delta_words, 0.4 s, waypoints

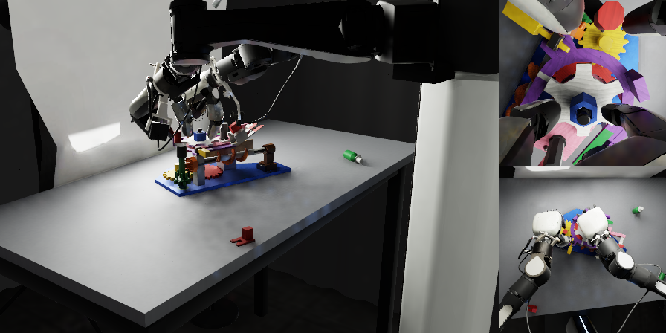R -125 371 1423, 0 100 0, -93 0 36, 40, tips -11 -105 81, -11 -39 87, -23 -74 14, -41 -74 7, -58 -73 -5. L -170 354 1348, 46 75 47, -85 21 49, 29, tips 11 -99 79, 13 -45 78, 18 -72 14, 35 -73 4, 53 -71 -3. Camera 492, 0 31 95, 100 0 0

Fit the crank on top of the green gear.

R down 5 away 1 tipaway 0 close 40t499505499i499496499 L down 3 tipaway 0 close 29t501504499i500497499m500500500r500500500
